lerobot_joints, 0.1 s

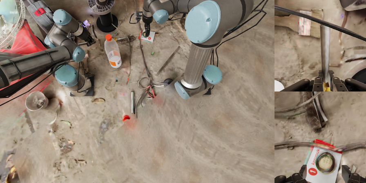R joints 116 -72 113 -130 -90 113, 415 -58 63, 0 0 -100, 100 6 0, 73. L joints 51 -119 154 -143 -93 34, 301 322 101, 21 -22 -95, 94 31 13, 15. Camera -304 29 991, 26 -1 -97, -1 -100 1
{"right_j1.pos": 115.6, "right_j2.pos": -72.4, "right_j3.pos": 112.6, "right_j4.pos": -130.1, "right_j5.pos": -89.7, "right_j6.pos": 112.5, "right_grip.pos": 83, "left_j1.pos": 50.8, "left_j2.pos": -118.8, "left_j3.pos": 154.4, "left_j4.pos": -143.3, "left_j5.pos": -92.7, "left_j6.pos": 33.5, "left_grip.pos": 17}

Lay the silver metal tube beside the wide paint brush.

{"right_j1.pos": 115.6, "right_j2.pos": -72.4, "right_j3.pos": 112.6, "right_j4.pos": -130.1, "right_j5.pos": -89.7, "right_j6.pos": 112.5, "right_grip.pos": 83, "left_j1.pos": 52.3, "left_j2.pos": -121.9, "left_j3.pos": 154.4, "left_j4.pos": -132.8, "left_j5.pos": -103.7, "left_j6.pos": 63.6, "left_grip.pos": 0}
